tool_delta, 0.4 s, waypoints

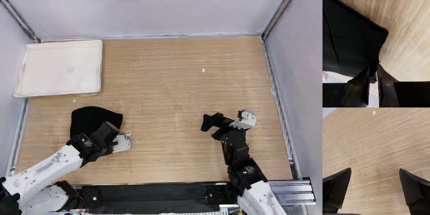R 204 799 271, 1 35 94, 90 40 -16, 93. L -272 880 194, -7 94 33, 22 34 -91, 12. Camera 918, -1 93 38, 100 1 0

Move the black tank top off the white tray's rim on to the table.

R500500500 L533466507531514490488
